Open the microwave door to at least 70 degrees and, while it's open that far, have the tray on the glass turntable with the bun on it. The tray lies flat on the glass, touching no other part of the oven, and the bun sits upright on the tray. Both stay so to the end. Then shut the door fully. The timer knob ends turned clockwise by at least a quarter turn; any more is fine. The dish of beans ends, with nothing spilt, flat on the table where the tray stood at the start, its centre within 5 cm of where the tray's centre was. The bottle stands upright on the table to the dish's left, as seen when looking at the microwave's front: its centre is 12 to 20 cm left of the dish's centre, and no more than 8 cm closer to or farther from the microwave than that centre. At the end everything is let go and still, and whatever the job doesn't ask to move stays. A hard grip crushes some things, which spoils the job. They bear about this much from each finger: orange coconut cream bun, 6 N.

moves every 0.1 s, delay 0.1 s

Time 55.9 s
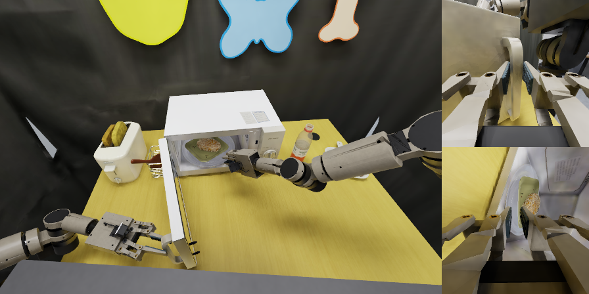C546 R501640371451560563464420548014e589553305 L464624287597501477477500403020e341615260 E503545

R502499498
R501499498
R501499498
R501499498
R502499499
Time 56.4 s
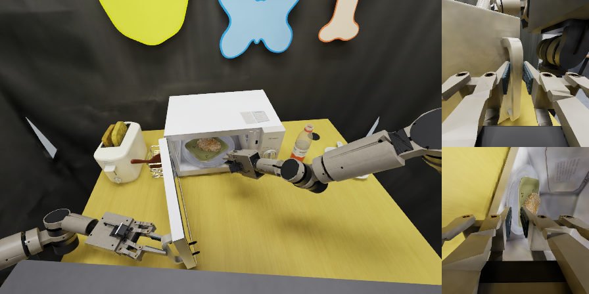C546 R501640370452561564464420548014e588551304 L464624287597501477477500403020e341615260 E503545

R502499499499500500500
R501499498
R501499498
R502499498
R502499499
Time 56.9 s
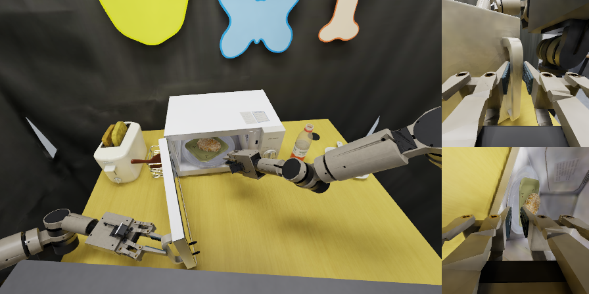C546 R502639369452561563464421549014e589550304 L464624287597501477477500403020e341615260 E503545

hold
hold
hold
hold
R503500498501502500516 L506500502500499501514
R507499495503504501516 L512500504500497501512
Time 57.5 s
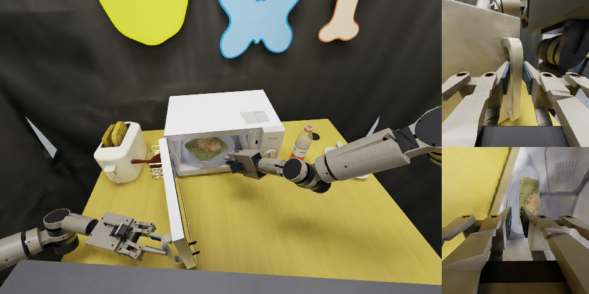C546 R503639369453561564464421549017e589550304 L465624287597501478478500403022e341615260 E503545

R508498494504504502511 L513500504500495500508
R508499494503503502500 L513500503500495500500
R508500494503503502500 L514500502500496500500
R508499494504504502500 L514500502500496500500
R507499494503503502500 L512499502500496500500
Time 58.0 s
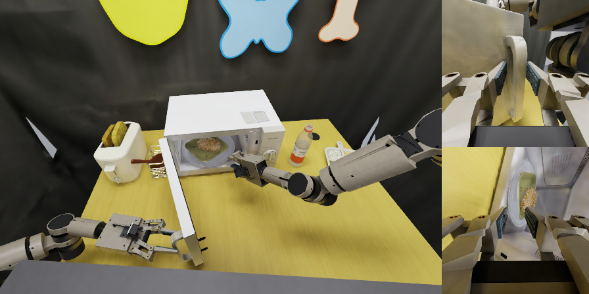C546 R507638366456554571470416545029e591552305 L472624289599502486486500401031e344618259 E503545

R507499493503503502500 L512499504500496500500
R509499494504504502500 L513500505500495500500
R509500493504504503500 L513500505500495500500
R509499492504504503500 L513500504499496500500
R510499493504504502500 L513499504499496500500
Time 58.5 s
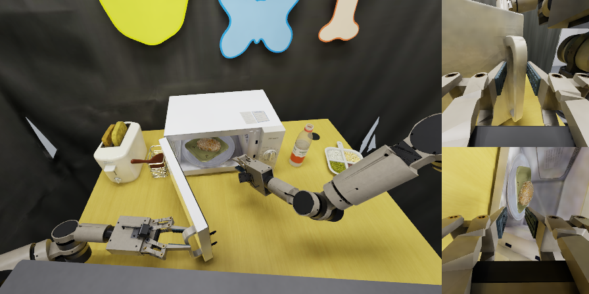C546 R511636363459546578478411541029e591555305 L478624292600502495495500400031e347622257 E503545

R508499494504504502500 L512499504500496500500
R507500494503504502500 L512500505500495499500
R507500493503503502500 L512500506500495499500
R507500494503503502500 L512500506500496500500
R507500494503503502500 L513499506500495500500
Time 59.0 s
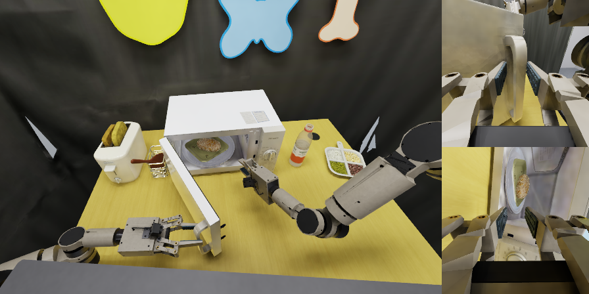C546 R516635360463539584484408535029e590559305 L485624295600502504504500400031e352625256 E503545

R506499494503503502500 L513499506500495500500
R506499495503503501500 L511500505499496500500
R509500497503503501527 L511500506500496500500e512508496
R512501499504503501527 L511500507500496500500e513508496
R514502500504503501519 L511499508500495500500
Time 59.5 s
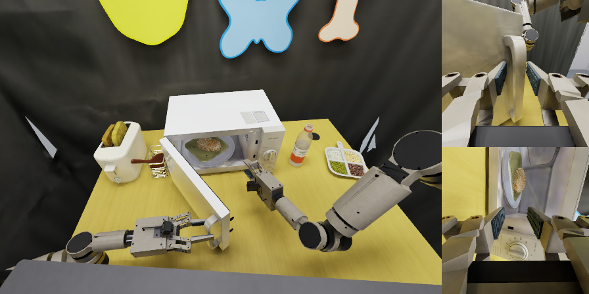C546 R520634358467532589489405530044e589564305 L491624298599502512512500401031e357628256 E503545

R514501500504503501500 L511499507500495500500
R514501501504504501500 L511499507500496499500
R514501501504504501500 L512500507500496499500
R514501500505503501500 L511500508500495500500
R514501500505503501500 L511500508499495500500
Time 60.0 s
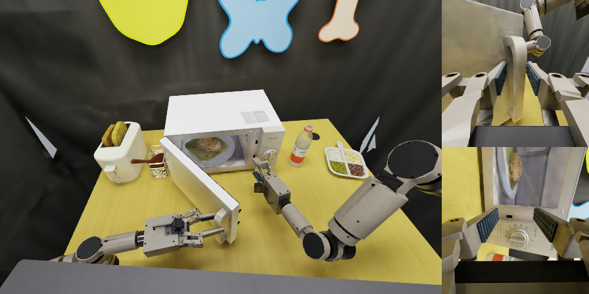C546 R528634359473523593492403522055e590570304 L497624302598502521521500402031e363631256 E503545

R514502500504504501500 L511500508500496500500
R514501500504504501500 L510499508500496500500
R514501500504503501500 L510499508500495500500
R514501500504503501500 L511500508500495500500
R514501500504503501500 L510500509500496500500
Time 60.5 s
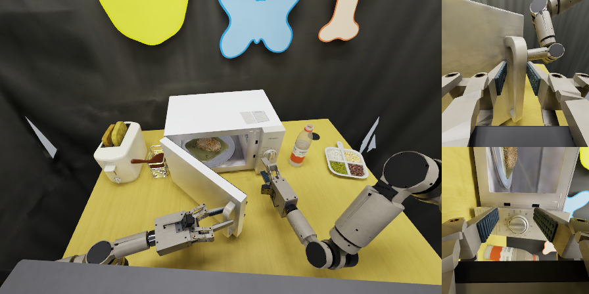C546 R536634359479514597496401513055e591577303 L503624308595502531531500405031e368632261 E503545

R514501500504503501500 L510500509500496500500
R514501501505504501500 L510500509500496500500e508498516
R514501501505504501500 L510499509500496500500e510500511
R514501500504503501500 L509499510500495500500
R514501500504503501500 L509500509500495500500
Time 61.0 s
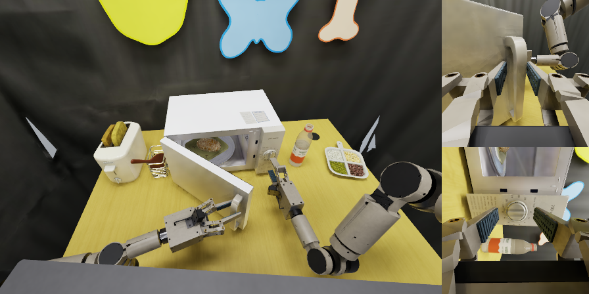C546 R543634359485505599498400505055e592582302 L508624312592502538538500408031e373633265 E503545

R510501500503503501500 L509500509500495500500
R505501500 L509500510499495500500
R503501500 L509500511500496500500
R504500500501501500500 L509499511500496499500
R504500500 L509500511500495500500
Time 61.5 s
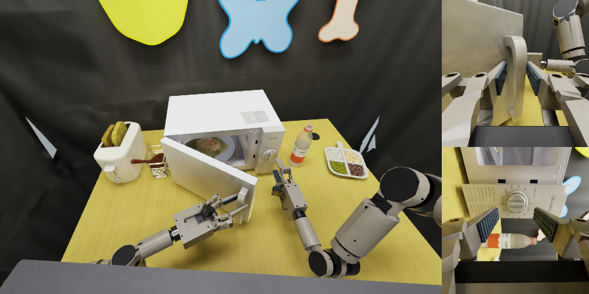C546 R547634359488502599499400501055e593585301 L513624318588502547547500411031e382636261 E503545

R503501500501501501500 L508500510500495500500
L508499510500496500500e521506484
L507500511500495500500e523506481
L507500511499495499500
L507500512499495499500
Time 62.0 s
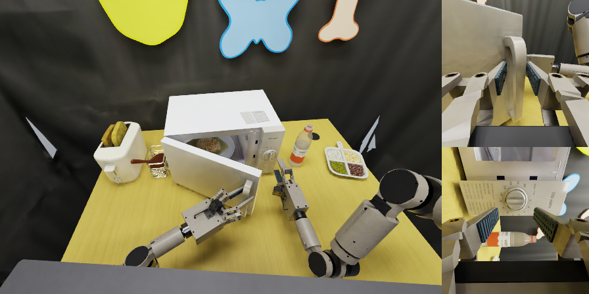C546 R548634360489500599500400500055e593586301 L517624324584502554554500416031e393638255 E503545

L507500513500495500500
L507500511500496500500
L506499511500496500500e525501481
L506500512500495500500e528500478
L506501513499494499500
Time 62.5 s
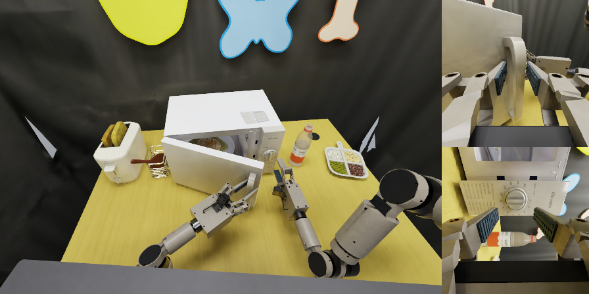C546 R548634360489500599500400500055e593586301 L520624330579502561561501421031e404638250 E503545

L506500513499495500500
L505500513500495500500
L505499511500496500500e522495488
L505501512499495500500
L505500513500495500500
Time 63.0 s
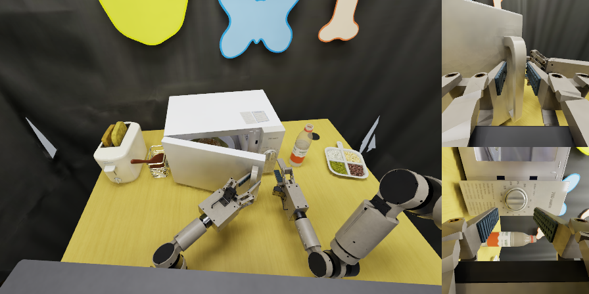C546 R548634359489500599500400500055e593586301 L523624337573502569569500427031e416637244 E503545

L504501513499495499500e513495503
L504500513500495499500e506497512
L504499513501495500500
L504500512500496500500
L504500513500496500500e502498519
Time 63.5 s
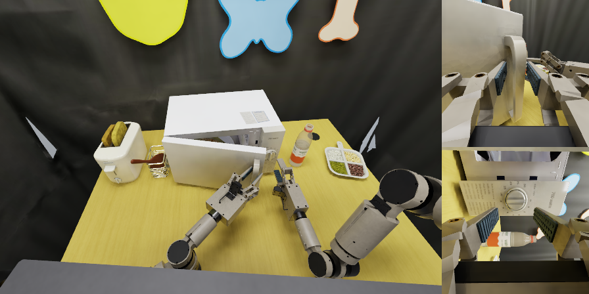C546 R548634359489500599500400500055e593586301 L526624344566502575575500434031e423634245 E503545

L503499514500495500500e501497522
L504498513500495500500
L504499513500495500500
L503500514500496500500
L503499513500496500500e504495519
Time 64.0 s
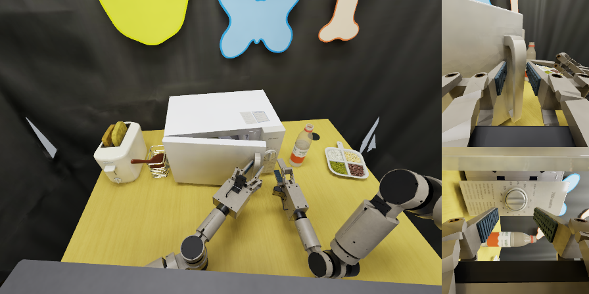C546 R548634359489500599500400500055e593586301 L527624351559502581581500441031e427631253 E503545

L502499513500495500500e504494520
L503499513501496500500
L502499513500496500500
L502499514500495500500
L502499514500495500500
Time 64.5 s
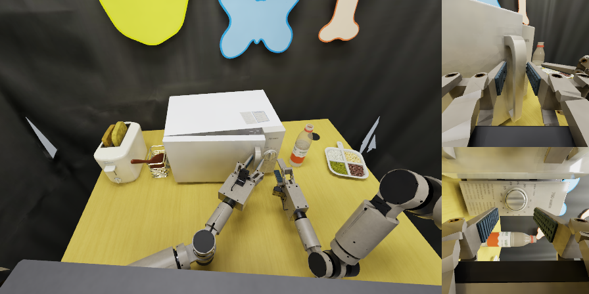C546 R548634359489500599500400500055e593586301 L528624358552502586586500448031e430628261 E503545

L502499513500496500500
L501499510500496500500
L501499508501497500500
L502499507501498500500
L501499507500497500500
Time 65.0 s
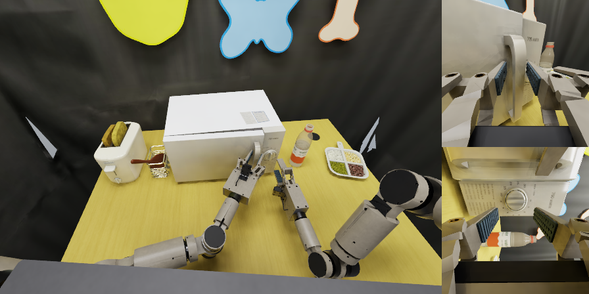C546 R548634359489500599500400500055e593586301 L529625364545502589589500455031e433623270 E503545

L501499505
L501498503
L500499502
L500500502
hold
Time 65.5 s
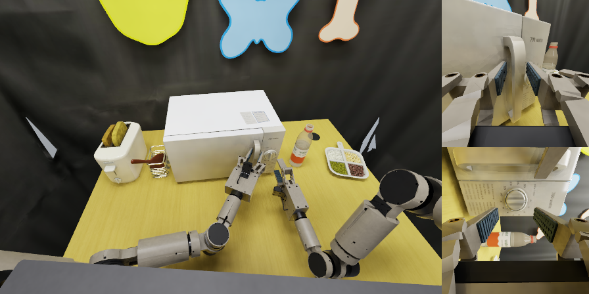C546 R548634359489500599500400500055e593586300 L529624366543502590590500457031e434620274 E503545

hold
L499498498
L498496496
L497496495
L498496495
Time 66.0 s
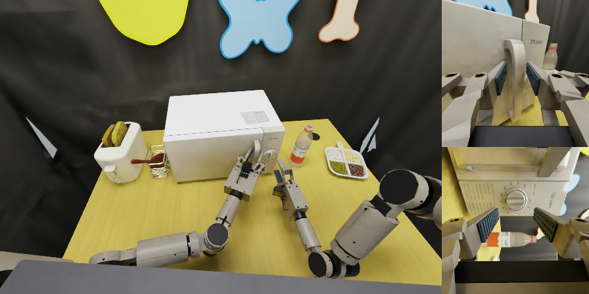C546 R548634359489500599500400500055e593586301 L529623365543502590590499457032e434621273 E503545

L498497496e501505488
L498498497e502505488
L498499497
L499497497
L499498497
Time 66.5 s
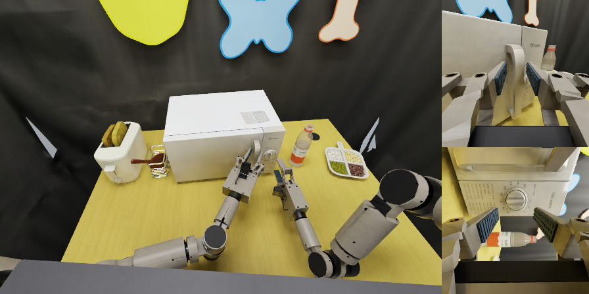C546 R548634359489500599500400500055e593586301 L528621363543502590590499457032e433623269 E503545

L499498497
L499498498
L499499498
L500499498
L500499498
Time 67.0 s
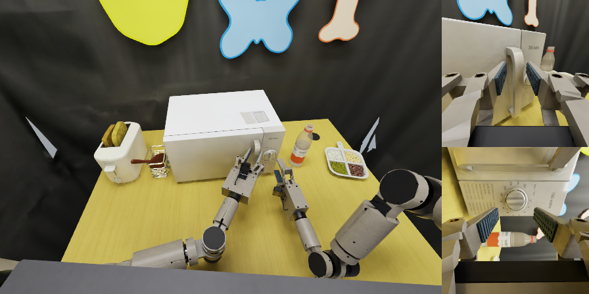C546 R548634359489500599500400500055e593586301 L527620362543502590590499457032e433624267 E503545

L499498498
L499499499
L499499499
L499498498
L500499498
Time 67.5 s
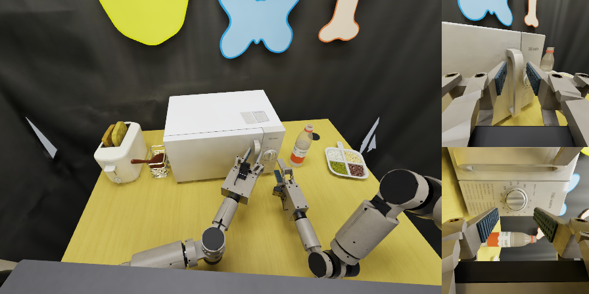C546 R548634359489500599500400500055e593586301 L527620361543502590590499457032e433625266 E503545

L500499498
L499499498e502502493
Le502501493
hold
hold
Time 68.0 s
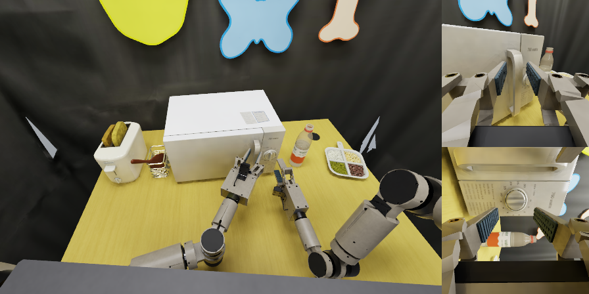C546 R548634359489500599500400500055e593586300 L526619361543502590590499457032e433625264 E503545

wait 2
R496500504 L495499497500502501500
R492500509 L489499495500504501500
R491499510 L487501495499504500500
R491499510 L487501495499503500500
R494499511 L487500494499504501500
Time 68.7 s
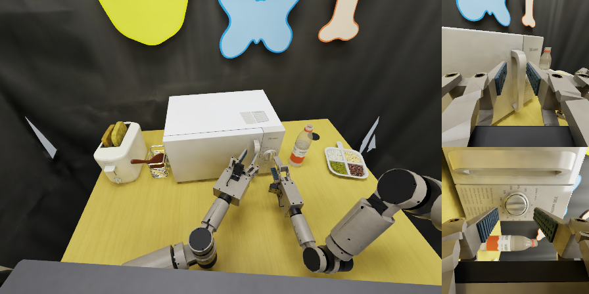C546 R545634363489500599500400500055e592585301 L522619359548503588588500452032e427629262 E503545

R497499512 L488501494499504501500
R498500513 L488501494500504500500
R499500513 L487501494500504500500
R499499507500500500494 L487500494499504501500e486507490
R500499502500500500494 L488500494499504501500e488506489
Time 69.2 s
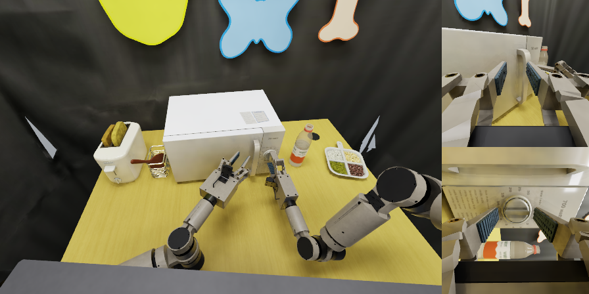C546 R544634369489500599500400500055e591584301 L515619356554504584584501446032e418634259 E503545

R500500500500500500489 L487501495499504500500
R500500500500500500489 L487501495499504500500
R500500500499500511489 L487500494500504500500
R500500500498500522489 L487500494500504501500e485504495
R500500500497500525489 L488500495499504501500e486504494
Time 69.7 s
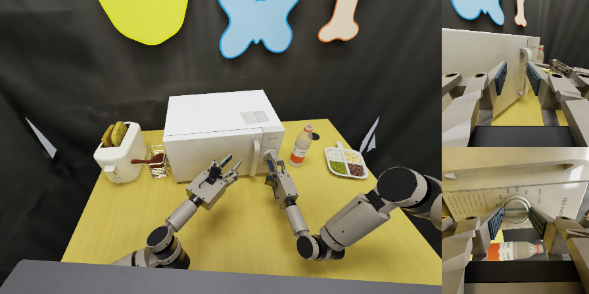C546 R543634369489500599512401501042e592585301 L508619353560506579580501439032e409636257 E503545

R500500500497500525494 L488500495499504500500
R501500500497500525494 L487500494500504500500
R501501500497500525494 L487501494500504501500
R501501500497500525504 L488501494499504501500e483501499
R500500500497500525500 L488500495499504500500e484501497
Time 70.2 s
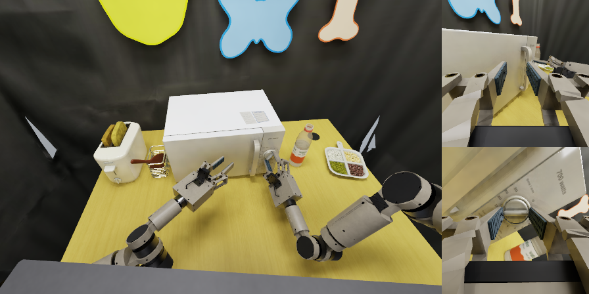C546 R543634369489500599557418506042e596589300 L502619350566507574575501433032e398637258 E503545

R501500501497500524500 L487500495499504500500
R501500500497500524500 L487500495500504501500
R501500500497500525500 L487500494500504501500
R501501500497500525500 L487500494500504501500
R500501500497501525500 L488500495500504501500e481498501
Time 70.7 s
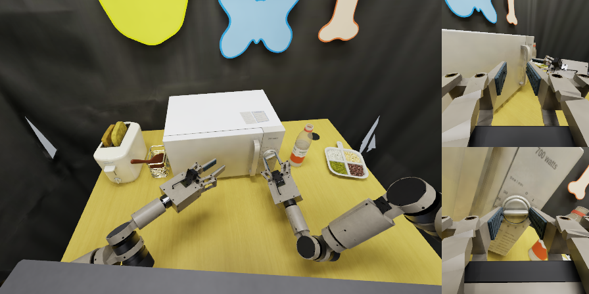C546 R544634369488500599589455510042e601593299 L495618347572508569569500428032e387637260 E503545

R500500500497501525500 L488500495499504500500e482497500
R501500500497500525500 L487500494499504500500
R501501500497500525500 L487500494500504501500
R501501500497500525500 L487501495499504501500
R501500500496500525500 L487501495499504500500
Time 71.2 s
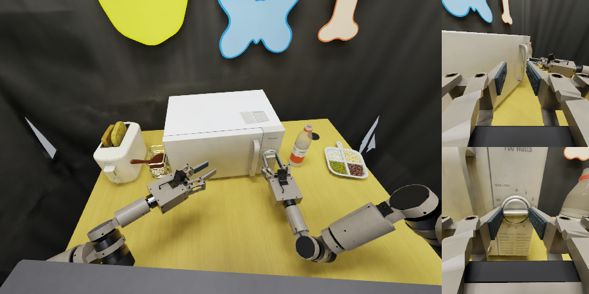C546 R543634369489500599599502511042e604597297 L488618344577510563564500423032e375634262 E503545

R501500500497500524500 L488500494500504500500
R500501500497500523500 L489500495499503501500
R500501500498500514500 L493500497
R501500501500500504514 L497500499
R501500500500500501511
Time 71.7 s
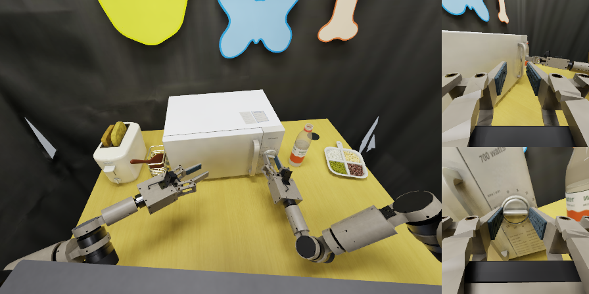C546 R544634369489500599592537511042e606600296 L483618341580511559560500420032e366630264 E503545

R500500500500500500509
hold
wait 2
R500500495
R501500491
R501501491
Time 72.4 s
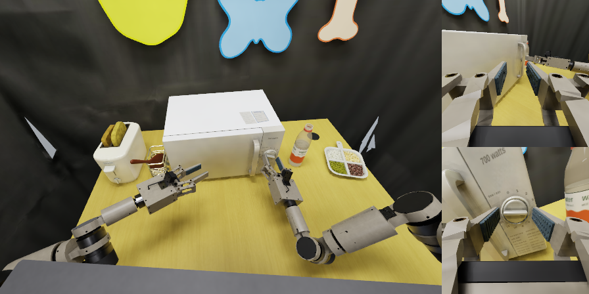C546 R544634368489500599592537511052e606600296 L483618341580511559560500420032e366630264 E503545

R501501494
R501499495500500500524
R501496495500500500524
R500496495500500500518
R500497496
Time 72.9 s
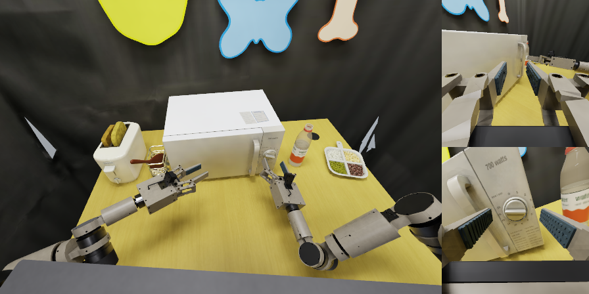C546 R544633365489500599592538511073e607601295 L483618341580511559560500420032e366630264 E503545

R500497496
R501497497
R501497497
R500497497
R500498498
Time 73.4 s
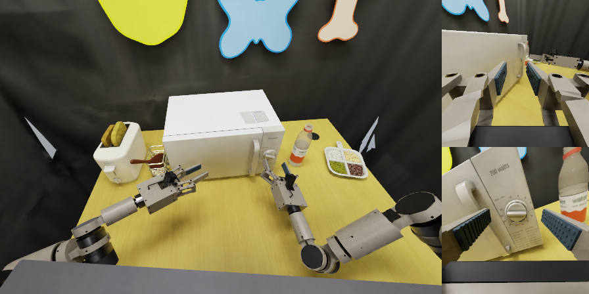C546 R544631363489500599592538511075e608600295 L483618341580511559560500420032e366630264 E503545

R500498498
R500498498
R500499499
R501499499
R501498498
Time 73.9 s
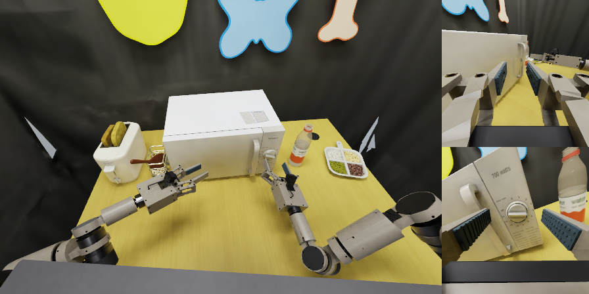C546 R544631362489500599592538511075e608600295 L483618341580511559560500420032e366630264 E503545

R500498498
R500499498
R500499498
R500498499
R500498499
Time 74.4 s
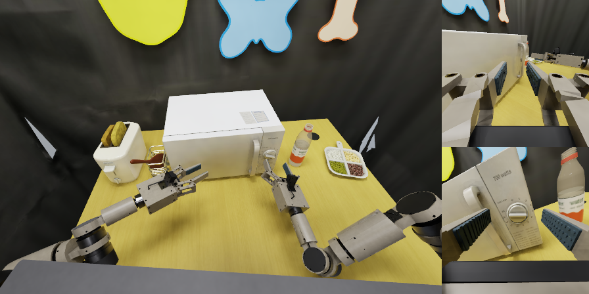C546 R545630361489500599592538511075e608600295 L483618341580511559560500420032e366630264 E503545

R500498498
R500499498
hold
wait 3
R498500500500499500500e500497502
R492499500500495499500e500490505
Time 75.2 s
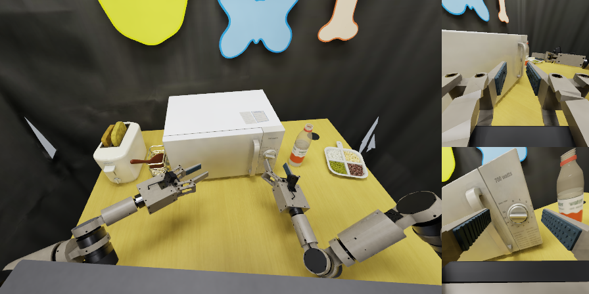C546 R544629360488500599592537511075e608599296 L483618341580511559560500420032e366630264 E503545

R485498499500490499500e500482509
R482499498500487498500e499474512
R484503498500485495500e498466514
R491507499499485493500e498460514
R503511502497486491500e499456512
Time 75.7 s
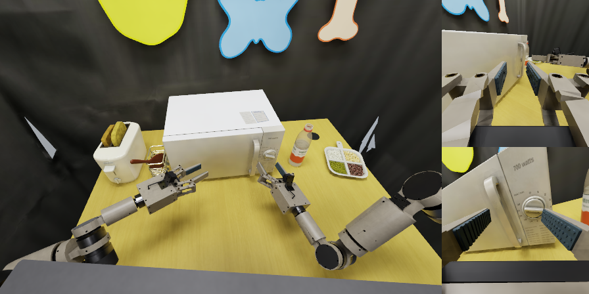C546 R537631359467502594589533530075e608586301 L483618341580511559560500420032e366630264 E503545

R517515506496488488500e500452510
R534515513495492486500e500452507
R549511519495496486500e501452503
R561505524496500486500e501455500
R568499526497503486500e501458497
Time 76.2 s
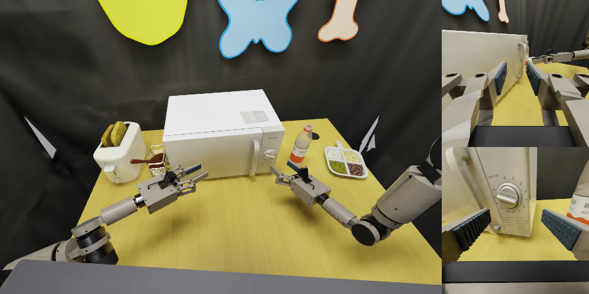C546 R554638365456521587589516542075e608562305 L483618341580511559560500420032e366630264 E503545

R568492525498506488500e501464496
R562487522499507490500e501470495
R548487517499505493500e501477496
R529491510500503496500e501487497
R511496504e501496499
